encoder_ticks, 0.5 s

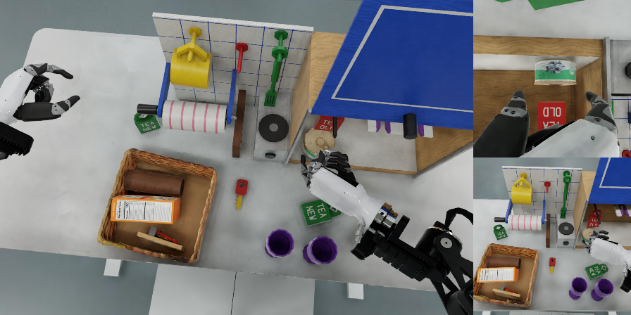R joints 22 -39 43 94 145 -25 0, 433 -153 75, 87 8 -48, -9 100 -1, 71, tips -3 123 208, 2 196 206, -19 118 166, -41 124 160, -62 131 156. L joints -17 69 -44 -91 54 22 -12, 469 337 173, 53 -75 -41, 84 39 38, 32, tips 13 118 202, 14 169 216, 27 115 170, 49 119 164, 70 124 158. Camera 176 0 757, 32 3 -95, 13 -99 1
2297,1607,2539,3118,3702,1766,2047,71,-3,123,208,2,196,206,-19,118,166,-41,124,160,-62,131,156,1851,2830,1543,1010,2661,2303,1913,32,13,118,202,14,169,216,27,115,170,49,119,164,70,124,158

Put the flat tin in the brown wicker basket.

2265,1656,2596,3109,3684,1756,2095,76,-3,124,208,2,195,206,-19,118,166,-41,124,160,-62,131,156,1851,2830,1543,1010,2661,2303,1913,35,13,118,202,14,169,216,27,115,170,49,119,164,70,124,158
